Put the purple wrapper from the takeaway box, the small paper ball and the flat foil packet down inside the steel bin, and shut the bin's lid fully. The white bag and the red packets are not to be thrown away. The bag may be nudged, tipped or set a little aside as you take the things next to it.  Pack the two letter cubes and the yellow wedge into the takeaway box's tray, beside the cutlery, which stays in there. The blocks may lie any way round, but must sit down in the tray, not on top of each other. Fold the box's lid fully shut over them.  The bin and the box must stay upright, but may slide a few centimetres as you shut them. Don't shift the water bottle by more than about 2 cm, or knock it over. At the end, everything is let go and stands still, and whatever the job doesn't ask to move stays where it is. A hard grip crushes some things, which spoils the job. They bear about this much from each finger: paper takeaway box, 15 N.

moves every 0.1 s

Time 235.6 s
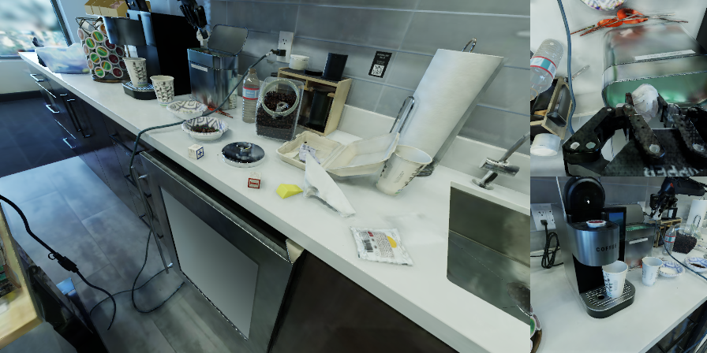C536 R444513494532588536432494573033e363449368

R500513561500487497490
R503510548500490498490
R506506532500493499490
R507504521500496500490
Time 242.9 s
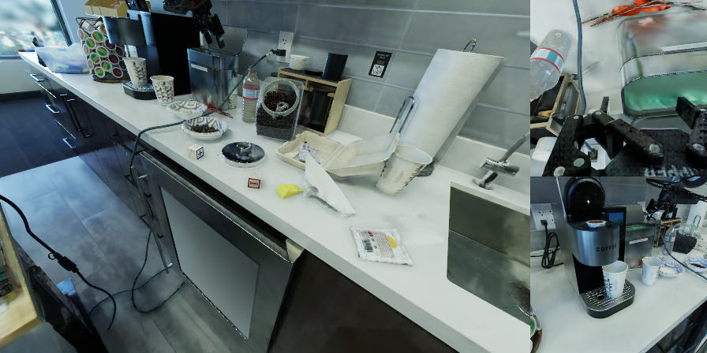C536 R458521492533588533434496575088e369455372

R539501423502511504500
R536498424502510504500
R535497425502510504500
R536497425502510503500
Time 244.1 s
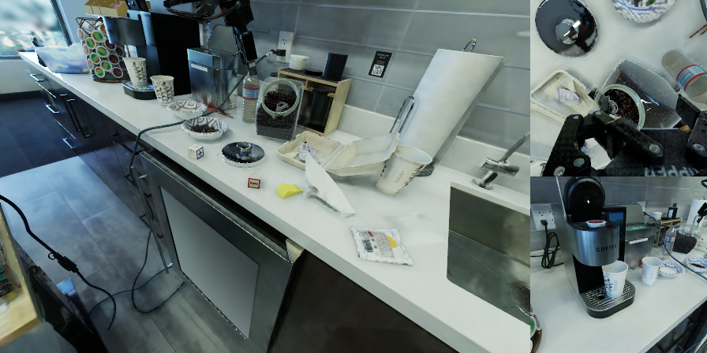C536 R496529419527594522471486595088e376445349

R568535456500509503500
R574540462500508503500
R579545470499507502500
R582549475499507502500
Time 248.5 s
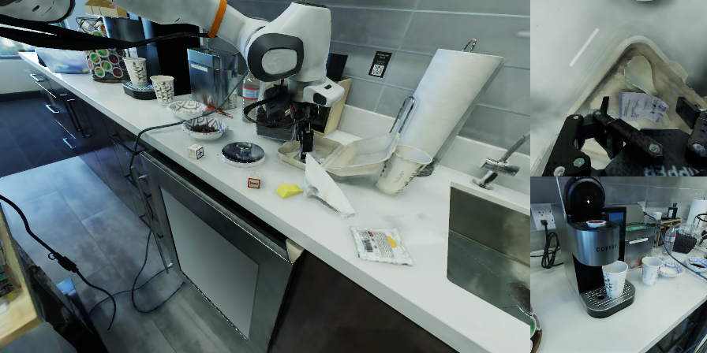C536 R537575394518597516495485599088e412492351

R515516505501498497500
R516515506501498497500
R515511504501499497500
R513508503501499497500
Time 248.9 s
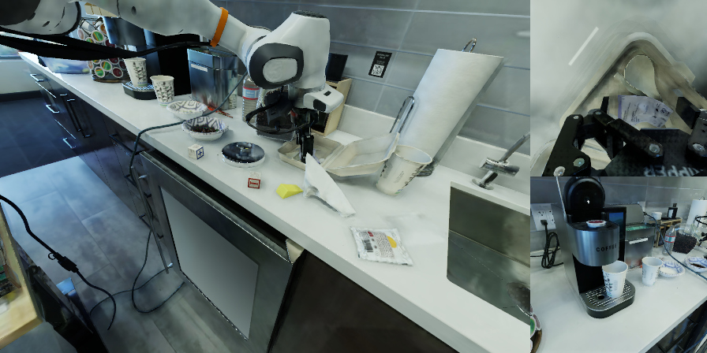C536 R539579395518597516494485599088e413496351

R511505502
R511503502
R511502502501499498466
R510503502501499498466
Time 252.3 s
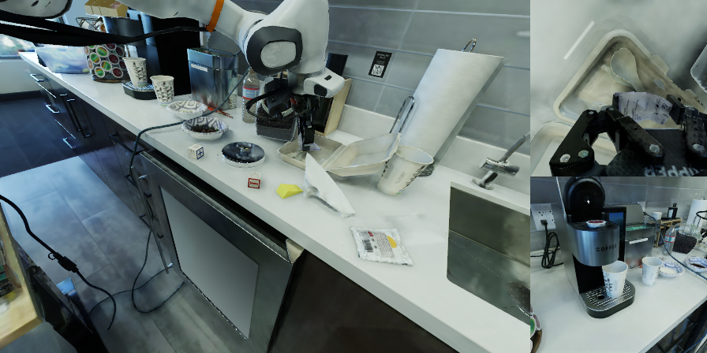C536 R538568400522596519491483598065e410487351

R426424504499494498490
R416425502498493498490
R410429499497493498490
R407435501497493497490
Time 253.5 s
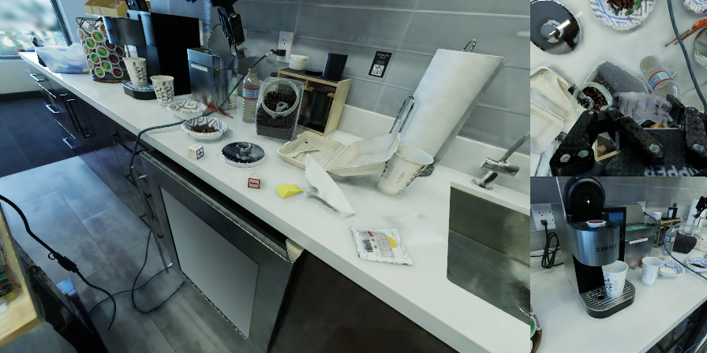C536 R482518433527593526460487591065e369440347

R450476558501491492490
R456482561500491492490
R461486565500491491490
R467489569501491491490
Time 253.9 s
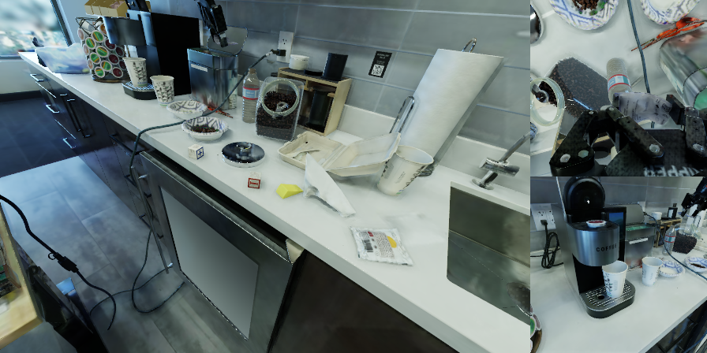C536 R467515454530591529448490585065e366440351

R472493574501491491490
R475498576501491491490
R477500578501491491490
R475501578502490491490
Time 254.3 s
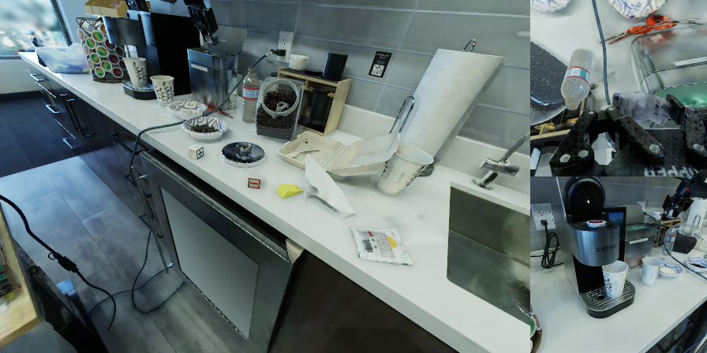C536 R457516475532589532438493579065e366444358

R474501577502489490490
R475500568502490490490
R476499560502491491490
R480497551502495493490
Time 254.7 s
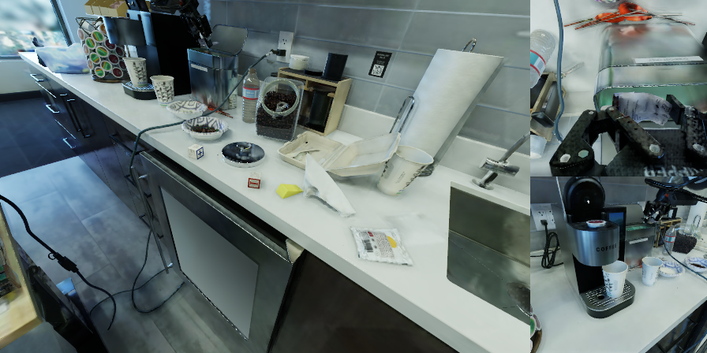C536 R445521498533587537428498569065e367452370

R484496545502498495490
R497505536501500497490
R509514529500500499490
R518524521497501501490
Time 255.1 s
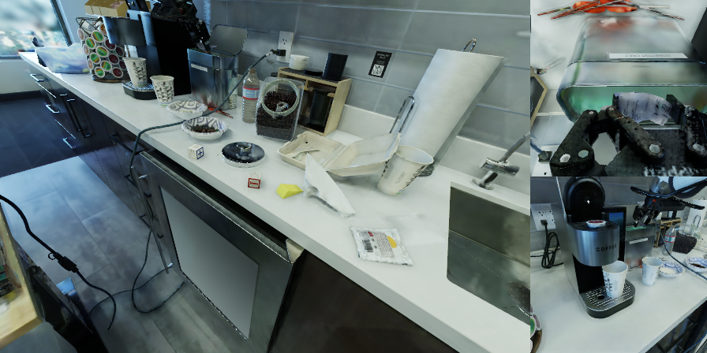C536 R442527508533586538426499567065e368460377

R522529518496501503490
R521529515495500505490
R518528514495499507490
R515522512495498507490
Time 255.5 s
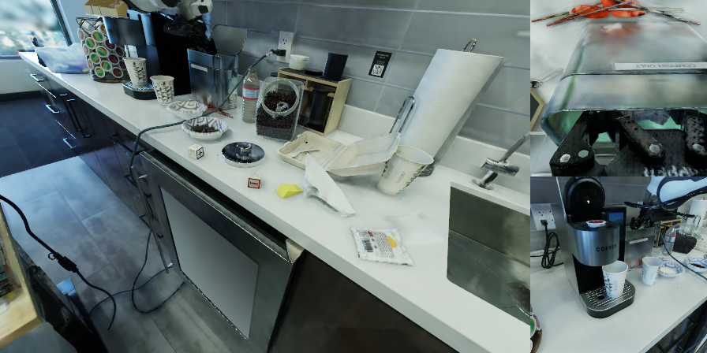C536 R447540511528591532427499568065e374472384

R512517511496498507490
R508510509497498505490
R505503509499499503490
R502495508
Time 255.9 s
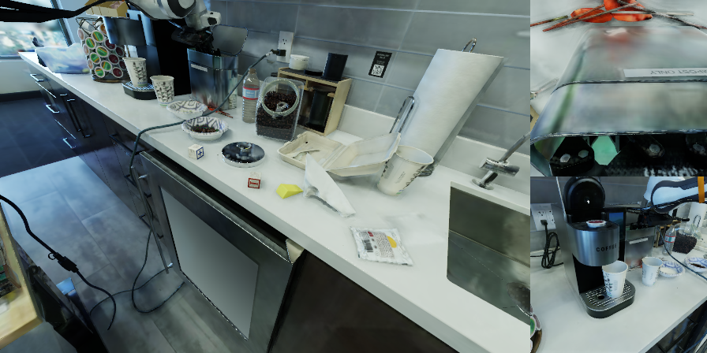C536 R450547512523593528427498568065e377484388

R499489507
R498486505501498500523
R497485504500498500523
R497485503500498500522
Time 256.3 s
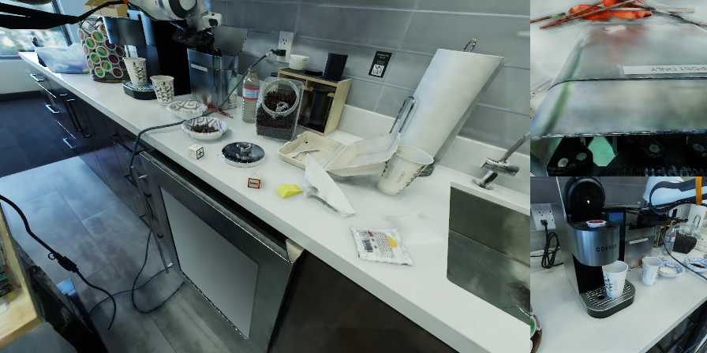C536 R451547513523593528427497568077e378487389

R497486502500499500514
R497489502500499500506
R497493501
R497497501
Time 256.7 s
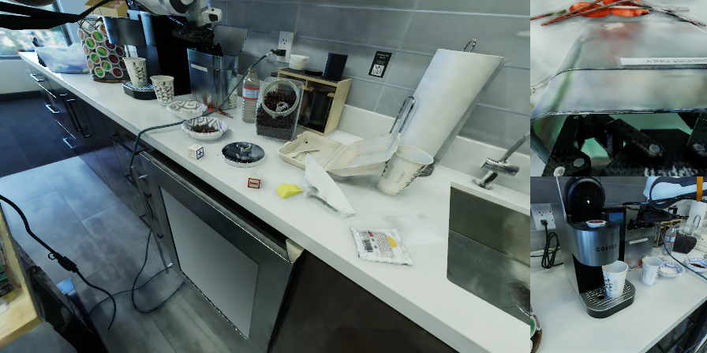C536 R450544513522593529426497567088e378488389

R498500501
hold
hold
hold
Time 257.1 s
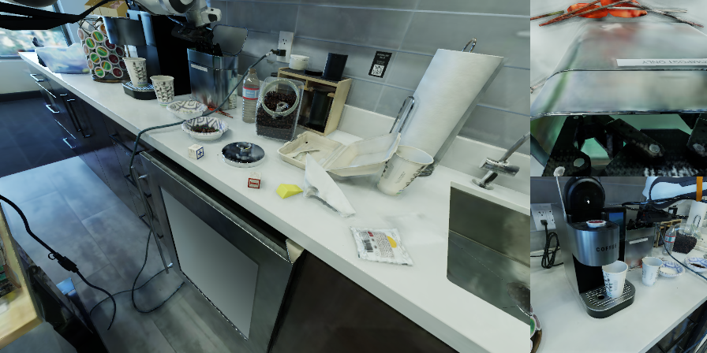C536 R450544513522593529426497567088e378488390

hold
R502499499
R501499499
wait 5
R499496500501500499500
R498493499502501498500
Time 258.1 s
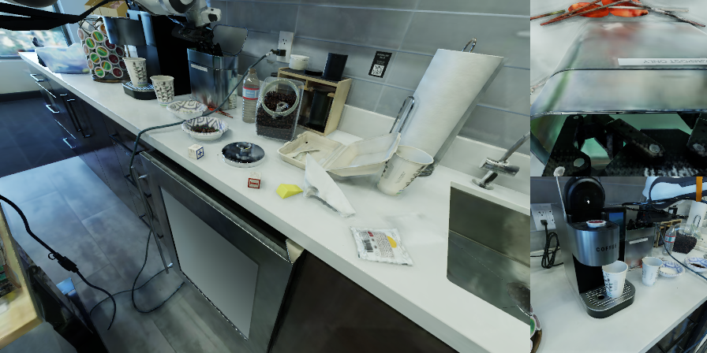C536 R450544514522593529426497567088e377487389

R496480499505501495500
R493469498508502492500
R487455491508502491500
R482445483507502490500
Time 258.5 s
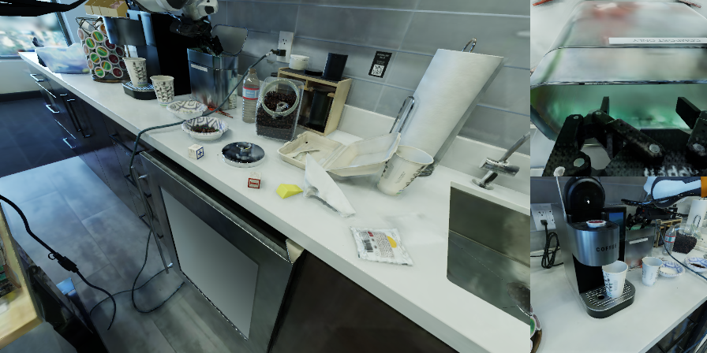C536 R450535517529588537426497567088e375479387

R485446468504503492500
R489451456502503493500
R507468437500506495500
R522483422500508496500
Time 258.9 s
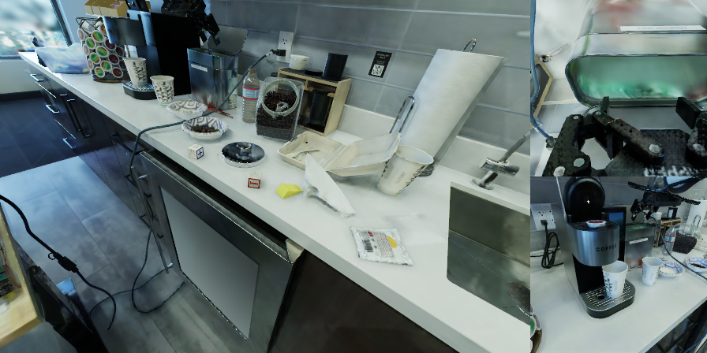C536 R451519508537585538428500570088e371463379

R532495412500509496500
R535501408501509496500
R533504408501509497500
R530504411502509497500
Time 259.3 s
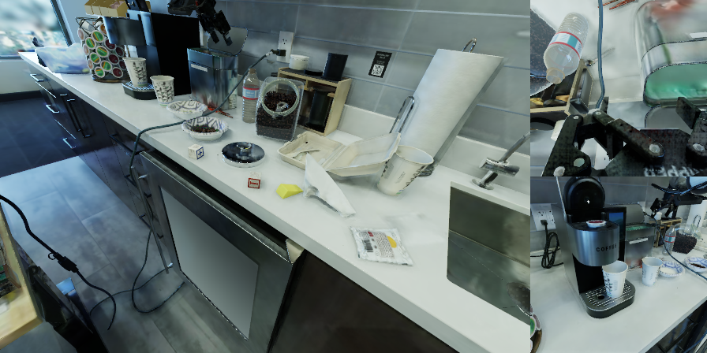C536 R468518484544583534436502577088e370452367

R527504413502508497500
R527505415502508496500
R527507417502508496500
R527509419502508496500
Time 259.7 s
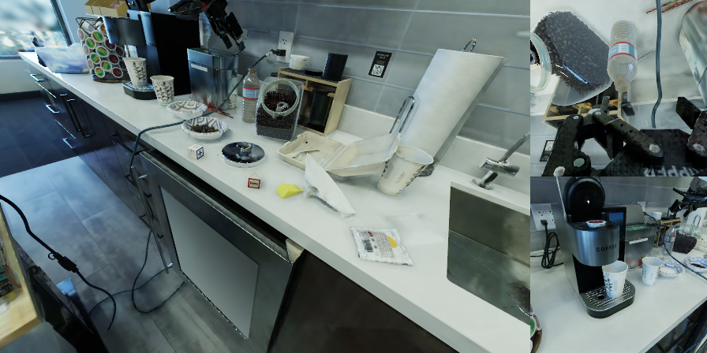C536 R482519459550581530445504583088e370446358

R527511421503508496500
R527511422503508496500
R528513423503507496500
R528513425503507496500
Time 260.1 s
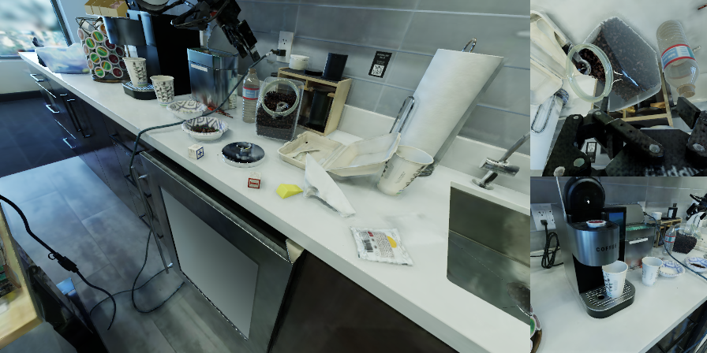C536 R497523435556579525455504589088e372443351

R529515426502506496500
R529516428502506495500
R529517429502505495500
R530518431502505496500
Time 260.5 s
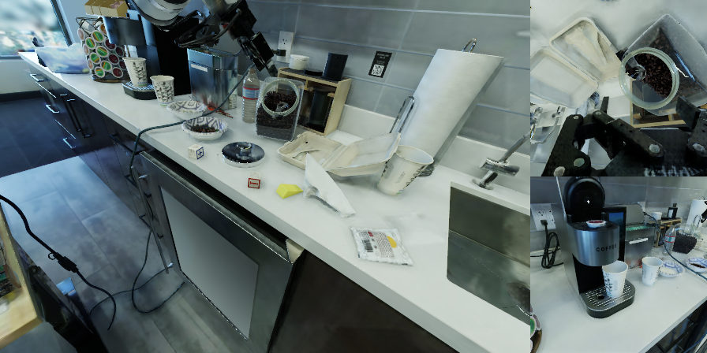C536 R510527411562576520465504593088e375443347

R533521433502505496500
R535523434502506496500
R537526436503506495500
R538527438503506495500
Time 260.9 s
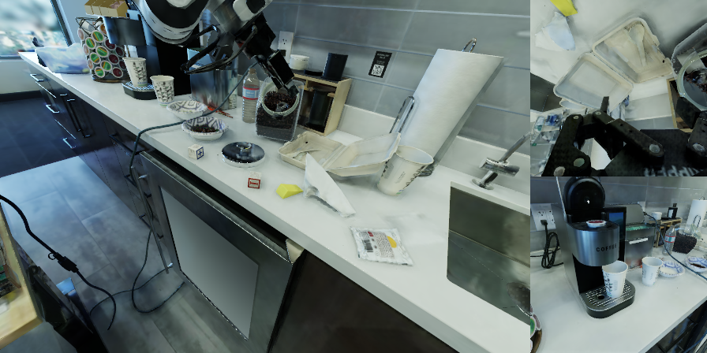C536 R521532389565574515473504596088e381445343

R539528440503506495500
R542527441503506495500
R545526442503505495500
R547526442503505495500
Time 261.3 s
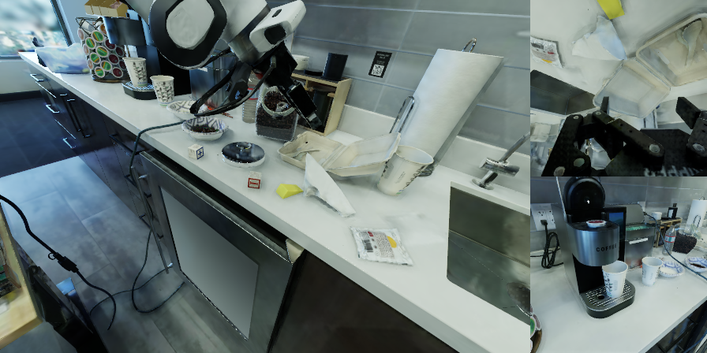C536 R534542364569572509483504599088e391451338

R549526442503506494500
R550527442503506494500
R551528443503506494500
R552529444503506494500
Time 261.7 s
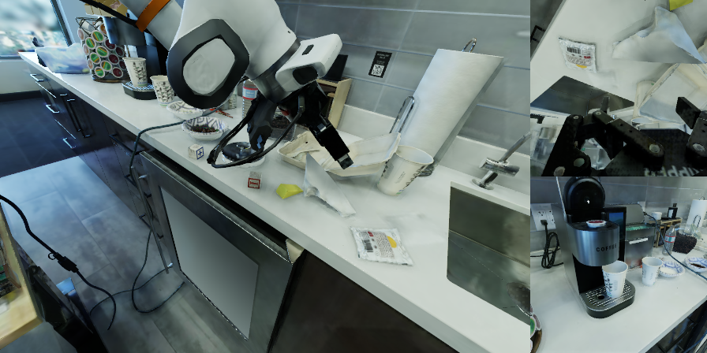C536 R547551342571570503493503600088e401461331

R553528443503506493500
R553528444503506493500
R549525451503505493500
R545522458503504493500
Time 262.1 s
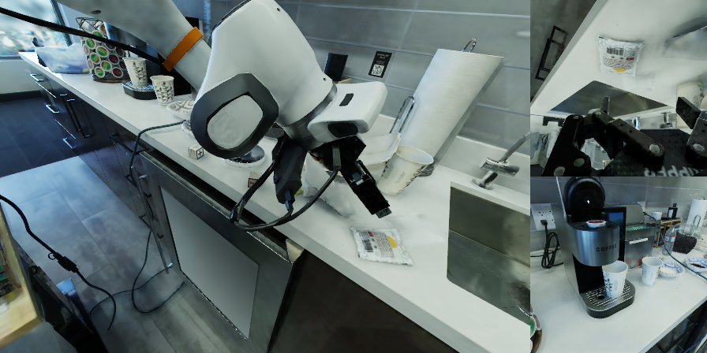C536 R560559322573568497502502600088e411474324

R537516472502503494500
R530510483502502495500
R521504495502500496500
R514501502502499497500
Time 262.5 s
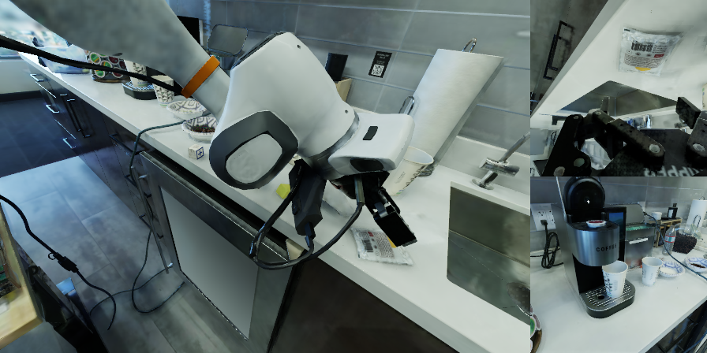C536 R567563314576565495505502600088e415483321

R508499505
R505499505
R503499505
R502500505
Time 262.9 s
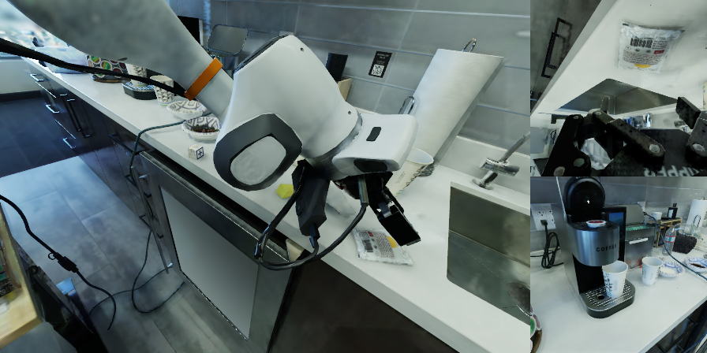C536 R568563315576564496505501600088e415485321

R502500503
R501501502
hold
hold
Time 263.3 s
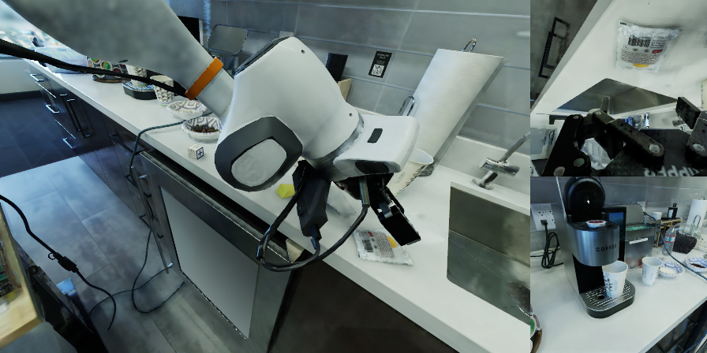C536 R568563315577564497504500600088e416485320

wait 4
R499506500
R498512500500502500500
R498523501
R498531501500504499500
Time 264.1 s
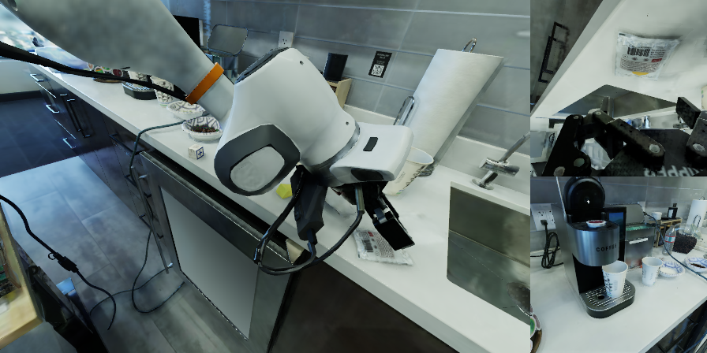C536 R567567316576565497504500600088e416487320

R499534501499503499500
R501534501499503498500
R503525501500502498500
R504517499500502497500
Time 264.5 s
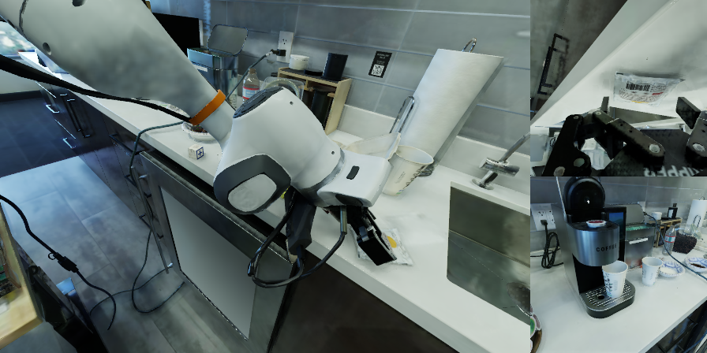C536 R566578316575566496505500600088e418493322

R504511499500502497500
R504507498500502497500
R504503499500502498500
R503500499500502498500
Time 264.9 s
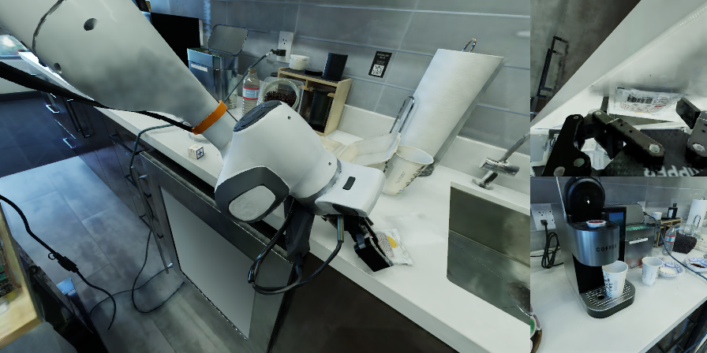C536 R567581316575566496505500600088e419496322

R503498499500502498500
R502498499
R502498500500502498470
R501498500500502498470
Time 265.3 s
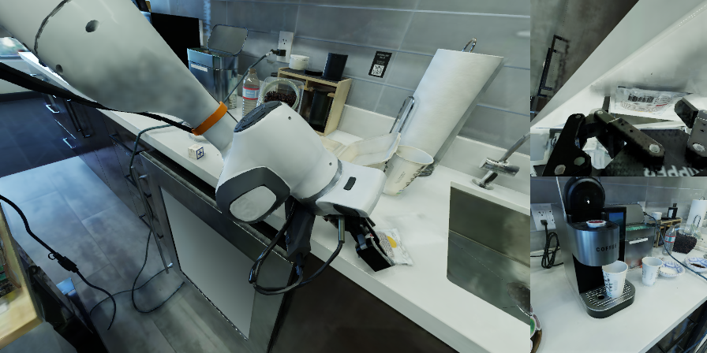C536 R567581316576565495506500600080e419497322

R501499501500502498473
R500501500500501499482
R499502500500500500487
R499502499500500500487
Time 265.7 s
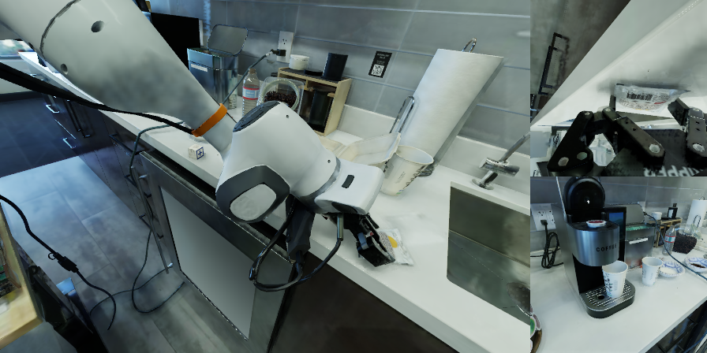C536 R568580316577564494507500600071e419497323

R499502499500500500487
R499502499
R499502499
R499502499
R499502499
R499502499
R499502499
R499502499
R499502499
R499502499
R499502499
R499502499
R499502499
R499502499
R499502499
R499502499
R499502499
R499502499
R499493499
R499485500
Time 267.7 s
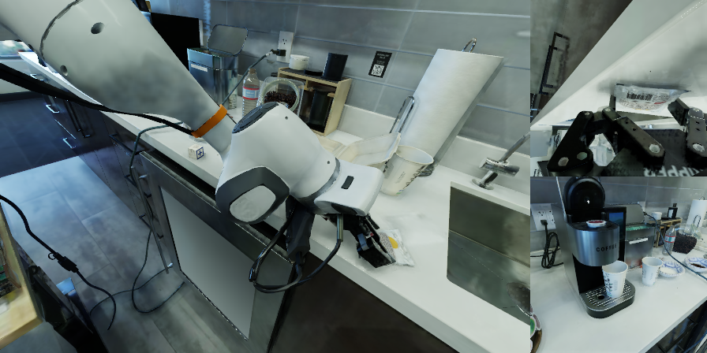C536 R568580316577563494507500600071e419497323

R496469504500499501490
R493454508501498502490
R479443526502495503490
R464438542503493505490
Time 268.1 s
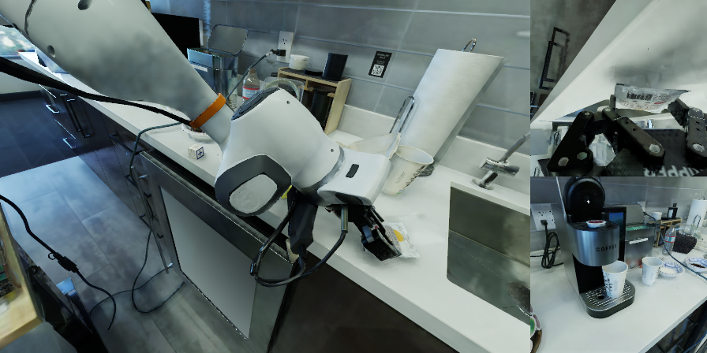C536 R567573317578563496506499600071e417491323

R449438558504490507490
R438441567504488508490
R431444570504487509490
R427446569504487509490
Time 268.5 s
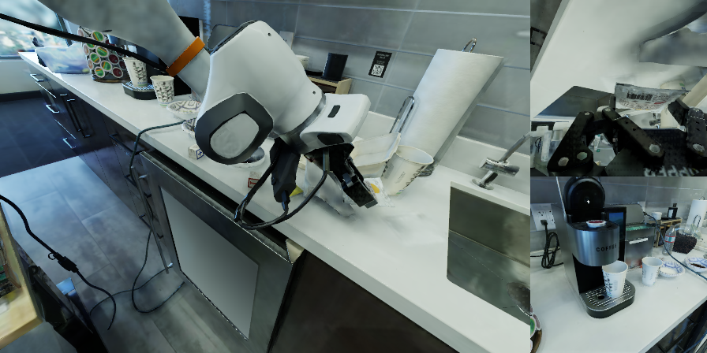C536 R557560336575566507497493600071e410473323

R426447567503487509490
R426448566503487509490
R427450565503487508490
R429452565502487507490
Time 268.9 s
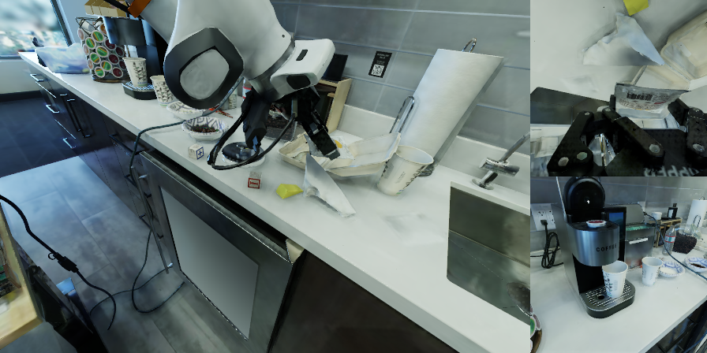C536 R540548357568570520486486598071e399457323

R432454564502487507490
R434456564502487507490
R436458565502488507490
R437459565502488506490
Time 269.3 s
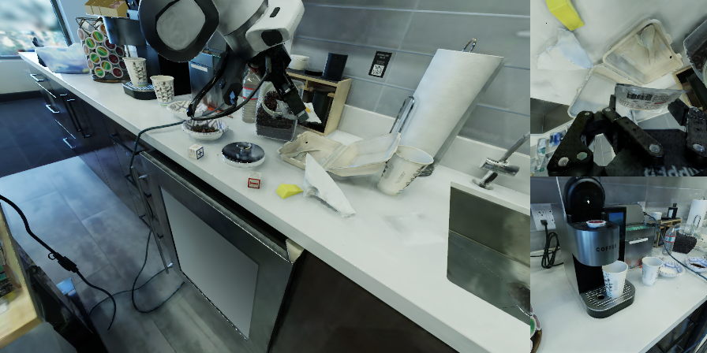C536 R525537378560573532475480595071e390448323

R439461565503488506490
R440463566503488506490
R442465565502488506490
R444467566502488505490
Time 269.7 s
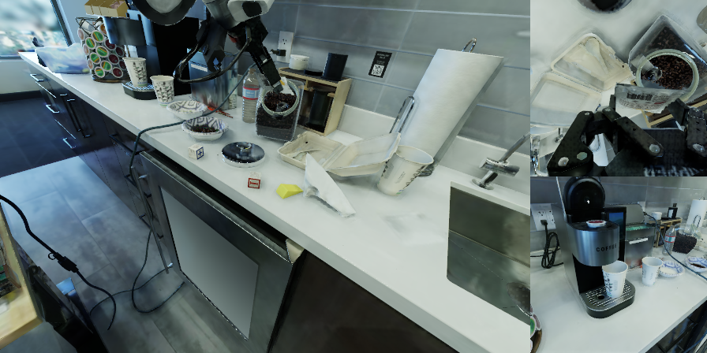C536 R510528401551575543465473590071e382443325

R445468567502488505490
R446470567503488505490
R447472568503488505490
R449472570503488505490
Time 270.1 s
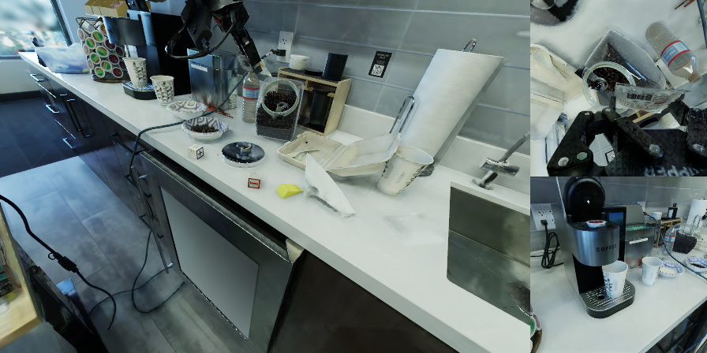C536 R495522422540576552456466583071e378441328

R451472574504487505490
R453472576504487505490
R454473578505488505490
R455475580506488506490
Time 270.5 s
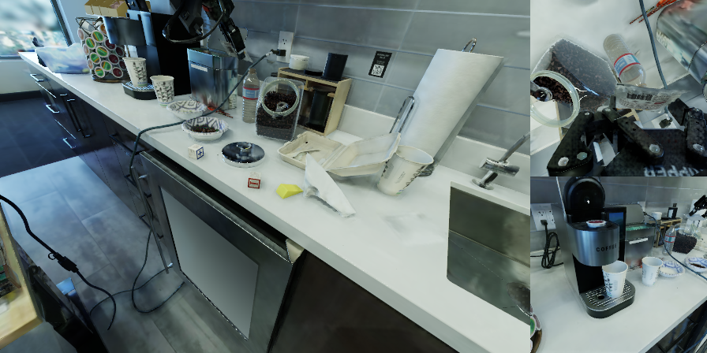C536 R482518441531576558448462577071e377440332

R456478582507488507490
R457480583507488507490
R457482583507488507490
R457483584507488507490
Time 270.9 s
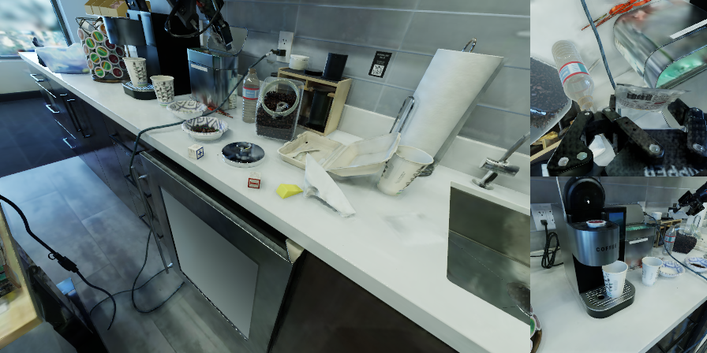C536 R467514467517573566441453566071e381444338

R457485583506488507490
R458486583506488507490
R459488581507486507490
R461490579507485508490
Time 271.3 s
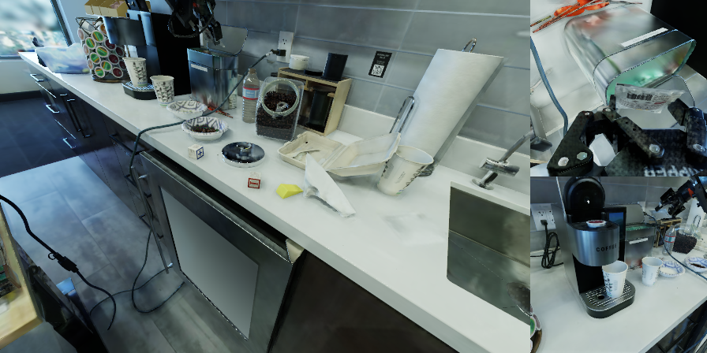C536 R452513490502569572437445555071e387451347

R466492570506487506490
R471492562505490505490
R479495552502491502490
R484497545499492501490
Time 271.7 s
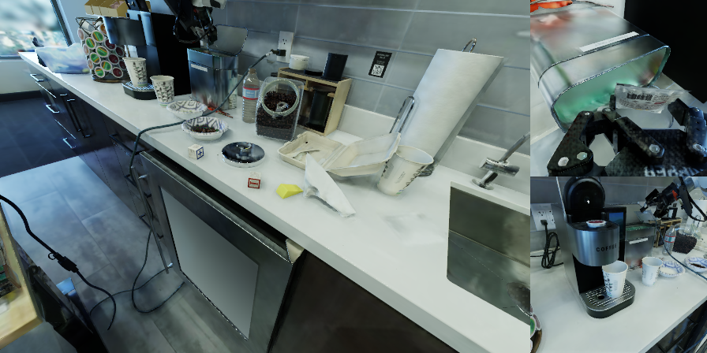C536 R443514506491566574435439546071e392460356

R494502534496492500490
R501506525494492501490
R507511519492492500490
R509514517491493499490
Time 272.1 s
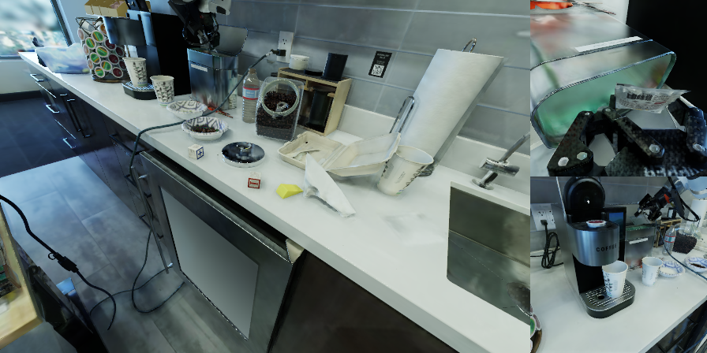C536 R443520511484571568432442545071e393469365

R508519518490495497490
R506523520489496496490
R503528521488500494490
R502530521488502492490
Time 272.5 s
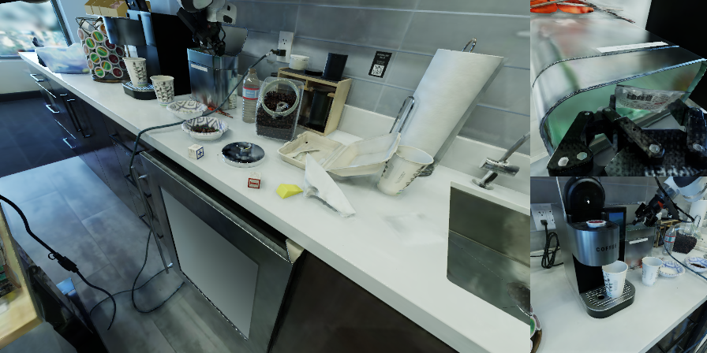C536 R446531514484580558429450549071e393480374

R499533519488505491490
R498531517489507490490
R498520514491507491490
R498510512493507492490
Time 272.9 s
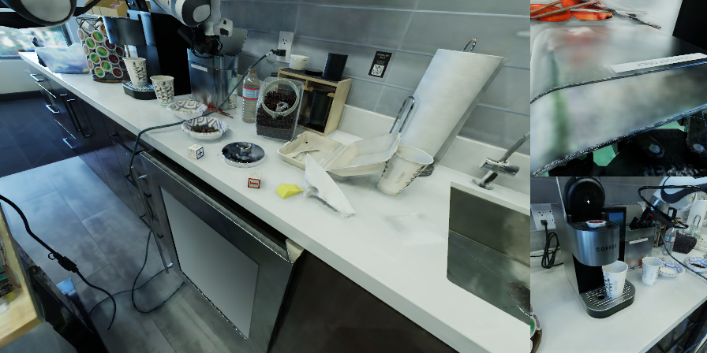C536 R446546516494587549428462558071e389488382

R499497510496505494490
R499489508499503496490
R499484507500502497517
R499483505500501497517
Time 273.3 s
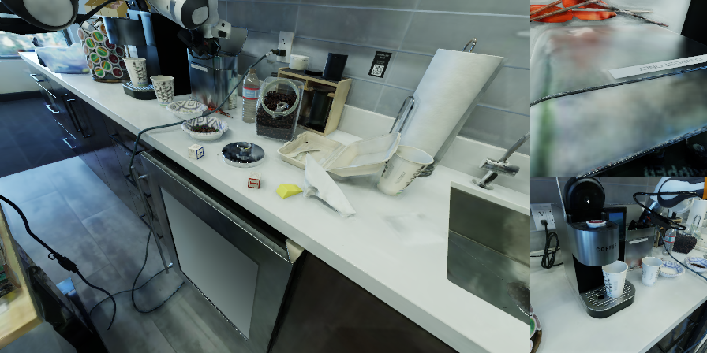C536 R447548517497588547429465561075e387490384

R498483506500501497516
R496485506500501498508
R495487505
R496491503
